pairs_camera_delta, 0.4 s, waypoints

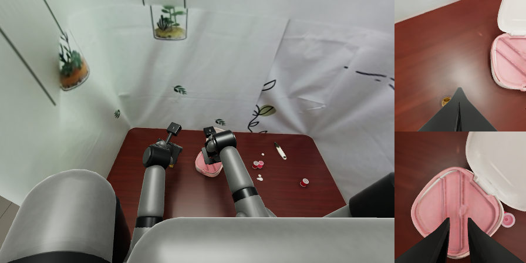R 62 113 765, -12 34 93, 96 -21 20, 21. L -88 84 742, 32 12 94, 88 33 -34, 0. Base. Camera 697, 0 -69 -72

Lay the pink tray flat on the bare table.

R: position x=-4 y=-1 z=+12 rotation rx=+0.0 ry=-0.2 rz=+0.0 grip=+1 | L: position x=-1 y=-1 z=+0 rotation rx=+0.0 ry=-0.1 rz=+0.1 | base forward=+0 left=+0 turn_left=+0.0
